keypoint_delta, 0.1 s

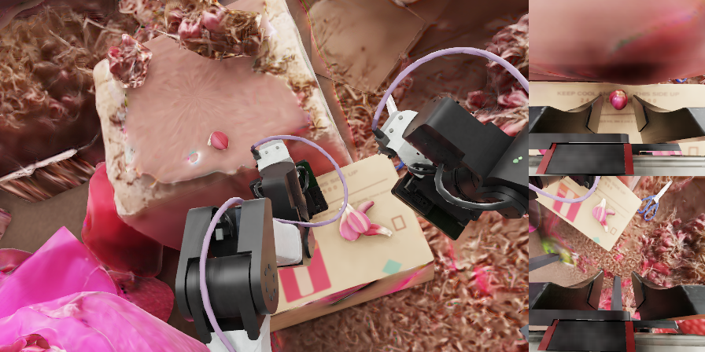R 26 733 262, -39 86 32, 63 -1 77, 57. L -242 930 373, -22 65 73, 96 0 28, 61. Camera 1114, -28 87 40, 95 31 0

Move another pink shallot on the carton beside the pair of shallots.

R500500500497500497503500504 L500500502504500500495500498
